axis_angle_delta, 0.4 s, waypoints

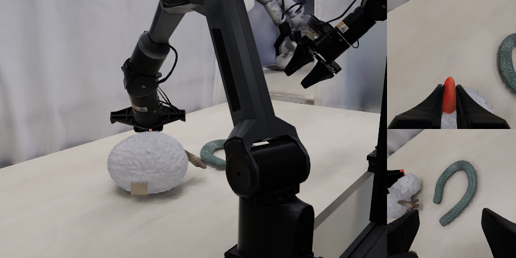R 216 -208 215, 64 28 -71, -15 -87 -47, 73. L 449 60 94, 44 -57 -69, -78 -63 3, 13. Camera -272 784 370, 61 -75 -26, -77 -63 0

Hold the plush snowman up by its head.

right position: 1.8 4.0 -2.3; rotation: 0.22 0.84 -0.49 21.6; gripper: 6.4
left position: -0.1 0.8 0.1; rotation: -0.29 -0.71 0.64 1.7; gripper: 0.0
